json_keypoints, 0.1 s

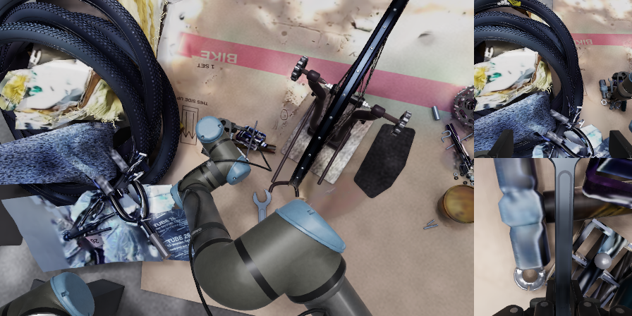R 568 104 57, -6 -1 -100, -2 -100 1, 15. L 375 434 752, 49 -1 -87, 0 -100 1, 87. Camera 381 -141 1217, 17 17 -97, 26 -96 -12
{"right": {"points": [575.1, 104.3, 176.5, 568.1, 121.4, 56.6, 567.3, 86.1, 56.9]}, "left": {"points": [315.7, 435.0, 855.8, 374.8, 380.0, 752.1, 375.2, 487.2, 750.9]}}

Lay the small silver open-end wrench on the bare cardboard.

{"right": {"points": [575.6, 105.3, 195.2, 568.7, 115.2, 75.4, 568.2, 94.8, 75.5]}}
